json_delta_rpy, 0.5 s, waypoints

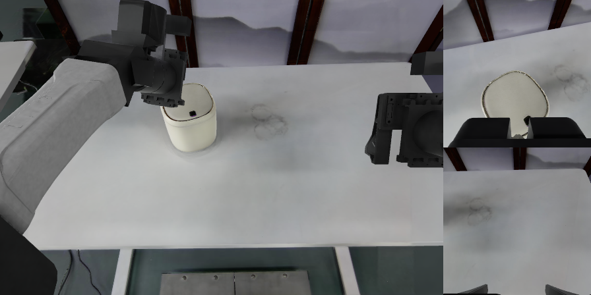R 335 -251 227, 73 1 -68, 0 -100 -1, 74. L 487 131 197, 70 -16 -70, -23 -97 -1, 0. Camera 59 19 621, 59 3 -81, 1 -100 -3

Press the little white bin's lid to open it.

{"left": {"position": {"x": 18.3, "y": -17.9, "z": -24.7}, "rotation": {"roll": 0.4, "pitch": 1.7, "yaw": -1.1}}}
